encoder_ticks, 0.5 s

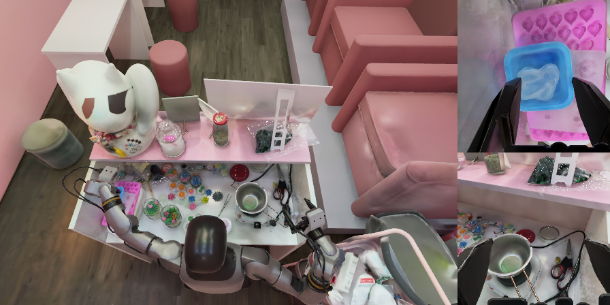R joints 38 -63 -107 -22 81 74 50, 166 -275 331, 88 38 -27, 40 -92 -1, 82. L joints -79 80 -48 58 6 46 -87, 270 440 164, 29 6 -95, -19 -98 -12, 43. Camera -102 -50 1135, 51 1 -86, 2 -100 1
2480,1330,829,1794,2974,2887,2622,82,1153,2964,1504,2707,2121,2570,1057,43

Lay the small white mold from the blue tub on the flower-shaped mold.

2480,1330,829,1794,2974,2887,2622,82,1132,2955,1493,2748,2144,2556,1053,43
